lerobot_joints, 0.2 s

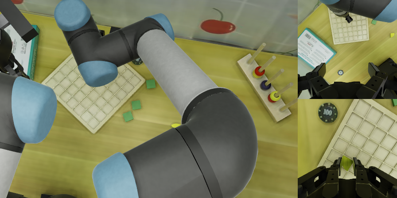R joints -147 -55 96 -127 -94 128, 463 204 28, -1 -9 -100, -100 9 0, 22. L joints -188 -115 114 -89 -91 34, 325 314 331, 0 -2 -100, -67 -74 1, 85. Camera 138 15 1012, 23 3 -97, 13 -99 0
{"right_j1.pos": -147.4, "right_j2.pos": -55.5, "right_j3.pos": 96.2, "right_j4.pos": -127.4, "right_j5.pos": -93.9, "right_j6.pos": 128.0, "right_grip.pos": 26, "left_j1.pos": -188.2, "left_j2.pos": -115.3, "left_j3.pos": 114.3, "left_j4.pos": -89.2, "left_j5.pos": -91.1, "left_j6.pos": 34.1, "left_grip.pos": 100}

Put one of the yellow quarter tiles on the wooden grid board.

{"right_j1.pos": -147.3, "right_j2.pos": -55.3, "right_j3.pos": 96.1, "right_j4.pos": -127.5, "right_j5.pos": -93.9, "right_j6.pos": 128.1, "right_grip.pos": 15, "left_j1.pos": -188.2, "left_j2.pos": -115.3, "left_j3.pos": 114.3, "left_j4.pos": -89.2, "left_j5.pos": -91.1, "left_j6.pos": 34.1, "left_grip.pos": 100}
